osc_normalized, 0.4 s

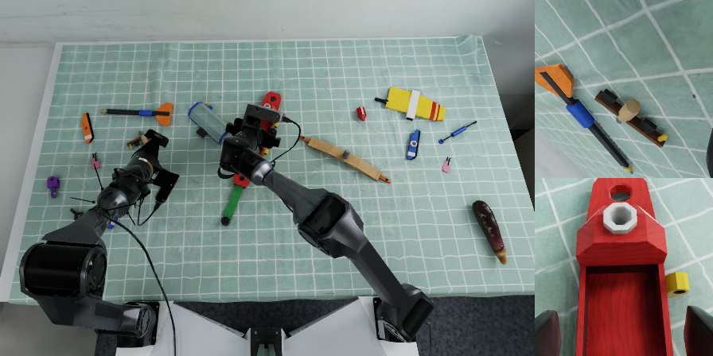R 491 11 54, 69 -24 -69, -34 -94 -1, 65. L 407 302 73, 66 15 -74, -68 54 -50, 94. Camera 6 0 928, 36 -1 -93, -2 -100 0

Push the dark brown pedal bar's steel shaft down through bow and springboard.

[0.000, 0.000, 0.000, 0.000, 0.000, 0.000, -0.26, 0.107, 0.063, -0.028, 0.394, 0.112, -0.214, -0.83]
